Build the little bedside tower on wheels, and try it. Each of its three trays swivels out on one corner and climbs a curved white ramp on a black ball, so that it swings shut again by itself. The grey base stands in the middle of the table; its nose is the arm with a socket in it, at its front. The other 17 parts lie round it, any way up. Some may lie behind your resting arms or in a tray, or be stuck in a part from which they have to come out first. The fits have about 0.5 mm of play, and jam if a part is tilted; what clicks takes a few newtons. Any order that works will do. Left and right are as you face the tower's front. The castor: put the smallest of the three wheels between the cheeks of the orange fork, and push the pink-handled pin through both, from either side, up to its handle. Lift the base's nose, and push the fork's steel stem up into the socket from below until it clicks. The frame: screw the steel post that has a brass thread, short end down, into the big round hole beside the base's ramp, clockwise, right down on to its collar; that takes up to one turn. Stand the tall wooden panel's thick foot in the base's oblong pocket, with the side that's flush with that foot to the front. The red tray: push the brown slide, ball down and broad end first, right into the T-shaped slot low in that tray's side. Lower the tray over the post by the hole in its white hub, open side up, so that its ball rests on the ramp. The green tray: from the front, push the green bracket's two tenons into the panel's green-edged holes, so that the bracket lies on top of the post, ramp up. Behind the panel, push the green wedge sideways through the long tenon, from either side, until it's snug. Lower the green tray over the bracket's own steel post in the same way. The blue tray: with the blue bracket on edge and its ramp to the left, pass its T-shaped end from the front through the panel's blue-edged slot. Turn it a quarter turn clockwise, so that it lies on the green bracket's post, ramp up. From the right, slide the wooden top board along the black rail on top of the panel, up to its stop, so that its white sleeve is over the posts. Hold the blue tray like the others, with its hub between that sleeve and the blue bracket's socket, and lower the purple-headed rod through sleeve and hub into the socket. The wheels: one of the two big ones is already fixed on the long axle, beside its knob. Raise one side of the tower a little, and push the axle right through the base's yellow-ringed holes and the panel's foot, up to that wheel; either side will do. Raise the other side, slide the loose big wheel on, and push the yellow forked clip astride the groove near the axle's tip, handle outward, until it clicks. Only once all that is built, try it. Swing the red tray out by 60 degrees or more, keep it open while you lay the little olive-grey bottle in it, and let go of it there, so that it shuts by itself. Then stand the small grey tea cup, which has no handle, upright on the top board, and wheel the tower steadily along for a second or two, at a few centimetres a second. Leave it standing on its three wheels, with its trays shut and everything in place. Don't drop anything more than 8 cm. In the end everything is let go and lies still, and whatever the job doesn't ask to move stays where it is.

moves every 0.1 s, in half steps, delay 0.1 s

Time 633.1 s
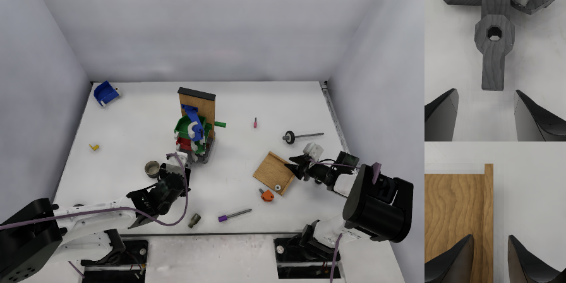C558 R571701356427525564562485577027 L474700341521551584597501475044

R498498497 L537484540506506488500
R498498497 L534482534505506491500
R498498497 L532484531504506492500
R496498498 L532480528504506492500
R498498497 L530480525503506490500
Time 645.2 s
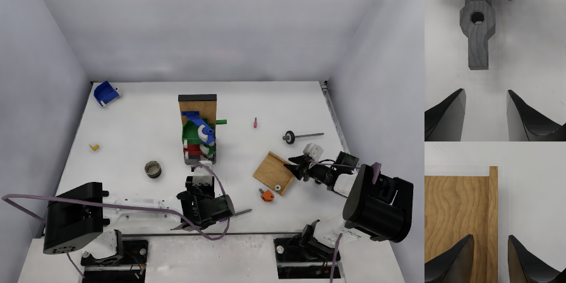C558 R571701355426524563561485578027 L493695330501551586600499499033

L488504504
L488504504
L488504504
L490504503
L491504502
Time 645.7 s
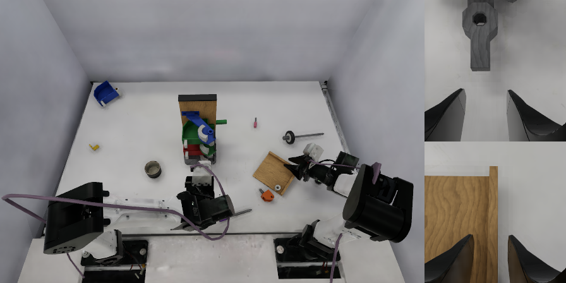C558 R571701355426524563561485578027 L492695330501551586600499500033

L491504502
L493504501
L493504501
L493504501
L494504502
L494504502
L494504502
L494504502
L494504502
L494504502
L496504501
L496504501
hold
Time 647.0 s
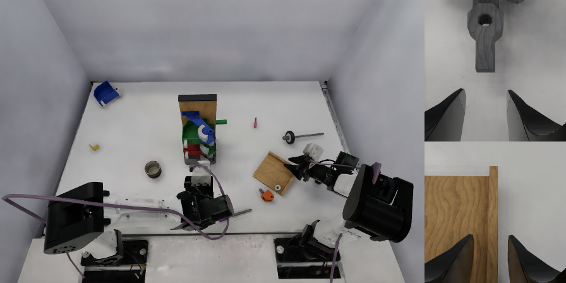C558 R571701355426524563561485578027 L491696330499550586600500501033

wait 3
R489504511
R479506522
R480508520
R479516519494504502500
R484520515494508502500
